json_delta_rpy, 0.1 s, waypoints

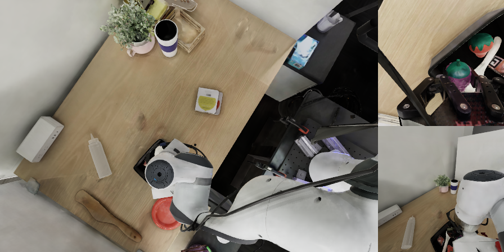R 564 290 59, 1 -1 -100, 78 63 1, 42. Camera 537 194 902, 4 -7 -100, -86 -51 0

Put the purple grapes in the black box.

{"arm": {"position": {"x": 3.1, "y": 8.7, "z": -12.9}, "rotation": {"roll": 1.6, "pitch": 0.6, "yaw": -0.5}, "grip": 0.03}}
